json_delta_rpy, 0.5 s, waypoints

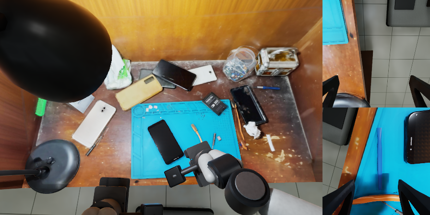R 411 -33 48, -3 6 -100, 92 40 0, 57. L 305 180 135, 0 0 -100, -100 1 0, 89. Camera 373 69 635, 37 2 -93, 2 -100 -1

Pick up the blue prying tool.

{"right": {"position": {"x": 4.2, "y": 6.0, "z": -6.8}, "rotation": {"roll": 0.4, "pitch": 0.0, "yaw": 0.2}, "grip": 0.65}}
